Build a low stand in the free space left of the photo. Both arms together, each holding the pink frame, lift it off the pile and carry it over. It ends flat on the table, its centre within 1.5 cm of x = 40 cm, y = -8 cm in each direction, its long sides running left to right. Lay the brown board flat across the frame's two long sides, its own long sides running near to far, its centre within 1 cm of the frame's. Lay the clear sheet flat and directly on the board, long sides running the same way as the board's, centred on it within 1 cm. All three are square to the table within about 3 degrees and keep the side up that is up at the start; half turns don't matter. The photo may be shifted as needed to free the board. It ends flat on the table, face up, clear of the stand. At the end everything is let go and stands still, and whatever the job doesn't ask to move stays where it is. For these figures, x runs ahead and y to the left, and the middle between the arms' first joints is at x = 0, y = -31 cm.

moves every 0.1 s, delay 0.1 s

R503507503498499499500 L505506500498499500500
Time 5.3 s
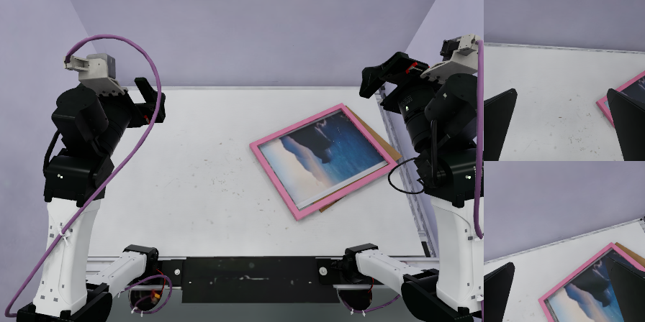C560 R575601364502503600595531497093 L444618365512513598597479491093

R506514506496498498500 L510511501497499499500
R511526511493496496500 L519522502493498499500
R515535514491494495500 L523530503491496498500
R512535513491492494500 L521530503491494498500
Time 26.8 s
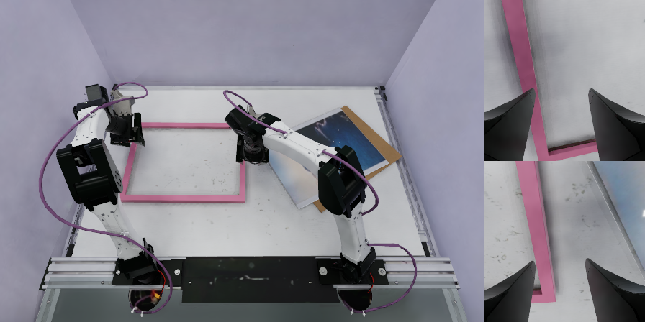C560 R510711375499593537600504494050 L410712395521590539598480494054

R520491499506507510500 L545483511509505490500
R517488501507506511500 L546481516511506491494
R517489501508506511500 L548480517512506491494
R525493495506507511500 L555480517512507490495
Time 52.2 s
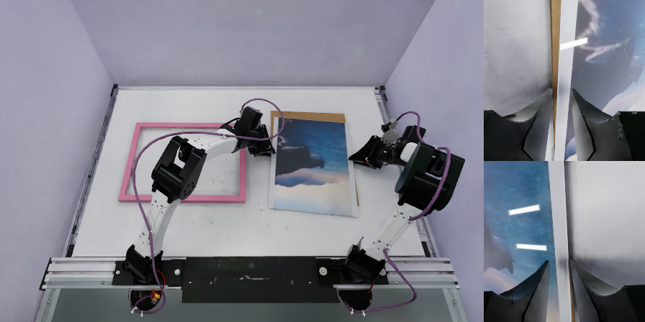C560 R603726389452565559576565491021 L529727396557573538579439498019

R478505483490496509494 L519503487499507494495
R476503483491496511494 L520501485499508492494
R476503483491495512494 L521500483499508491495
R476502482490495513495 L521499483498508491500
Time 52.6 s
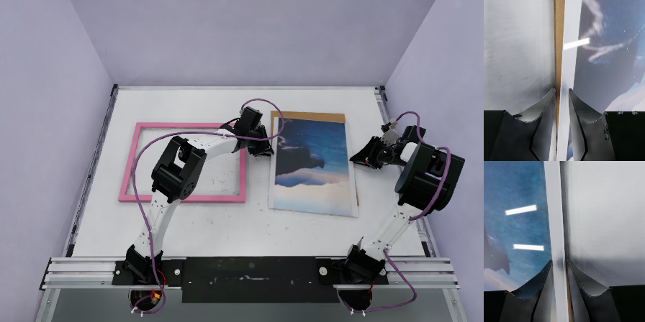C560 R603726389453566559577563490013 L528728396557573538580440498012

R475501482490495514500 L522499482498509491500
R474501482490496514500 L522499482498509491500
R474501482491496514500 L522499482498509491500
R474501482491496514500 L522499482498509491500
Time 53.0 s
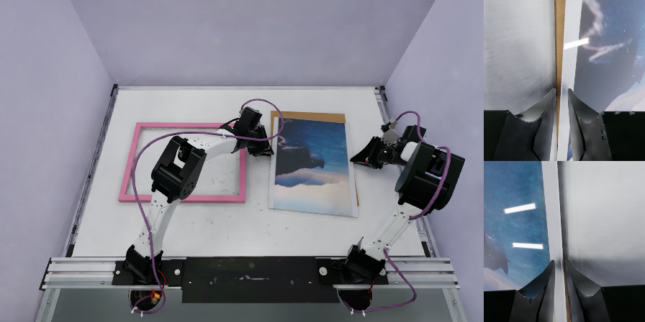C560 R604726389453567558577563490010 L528728396557573538579439498012

R474501482491496514500 L522499482498508491500
R474501482491496514500 L522499482498508491500
R474501482491496514500 L522499482498508492500
R474501482491496514500 L522499482498508492500
R474501483491496514500 L522499482498508492500
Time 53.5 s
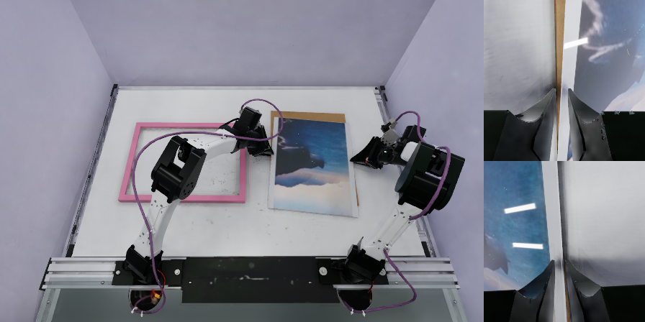C560 R604726389453567558577563490010 L528728396558573538579439498012

R475501482491496514500 L522497482499508492500
R476502482491496513500 L522496483499508491500
R476503481491496513500 L522494481499508491500
R476504480490496512500 L522492480499508490500
R475504478490495512500 L520491475499507490500
R473504476490495513500 L518491471498507490500
R471504474490494513500 L516491467497506491500
